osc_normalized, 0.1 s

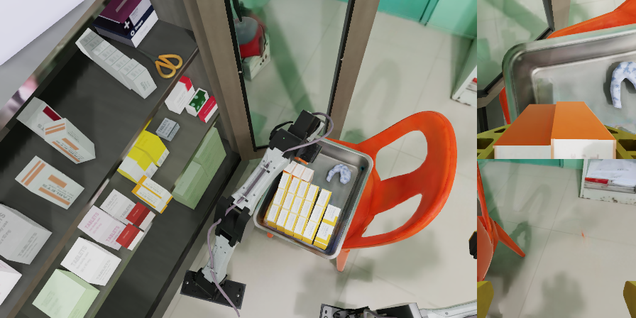R 275 -498 299, 84 3 -54, 2 -100 -3, 94. L 491 16 178, 43 -18 -88, -39 -92 -1, 54. Camera -19 -5 1251, 36 19 -91, 23 -97 -11

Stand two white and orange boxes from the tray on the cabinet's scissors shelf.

[0.000, 0.000, 0.000, 0.000, 0.000, 0.000, -1.00, -0.090, 0.037, -0.023, 0.036, 0.086, -0.010, -0.05]
